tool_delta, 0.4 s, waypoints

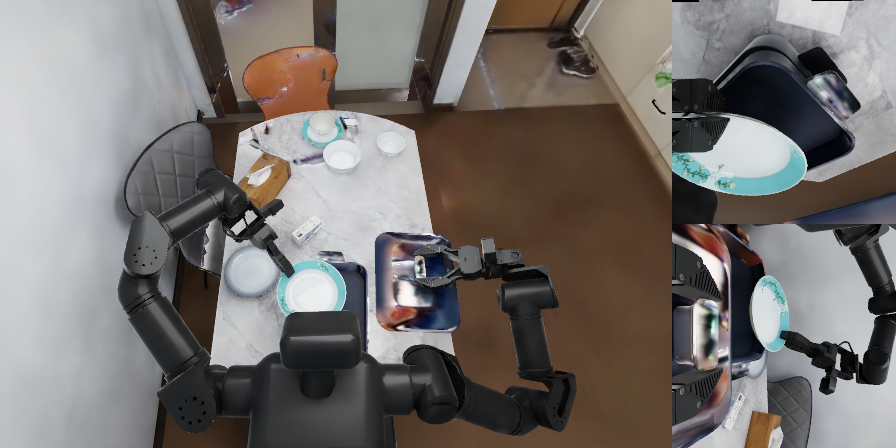R 244 994 426, -94 34 4, 4 0 100, 70. L -125 1069 443, 49 75 -45, 55 -66 -50, 4. Camera 1285, 1 87 50, 100 -2 0

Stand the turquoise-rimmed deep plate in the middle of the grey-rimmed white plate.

R500500500500500500458 L441426428498537459496
